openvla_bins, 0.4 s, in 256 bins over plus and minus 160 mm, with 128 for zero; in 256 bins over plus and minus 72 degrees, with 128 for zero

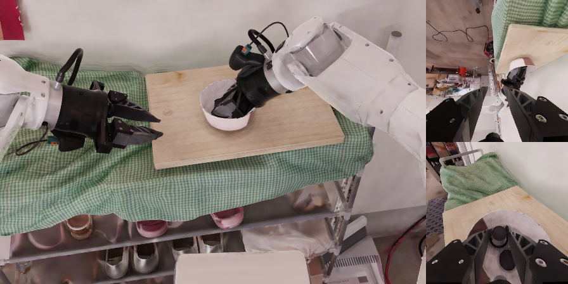R 19 -70 1047, -66 31 69, 36 -67 65, 28. L -100 -31 864, 86 16 49, -24 -72 65, 38. Camera 1083, -1 -67 -74

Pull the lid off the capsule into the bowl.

133 109 104 128 128 128 0 135 126 132 129 138 117 127
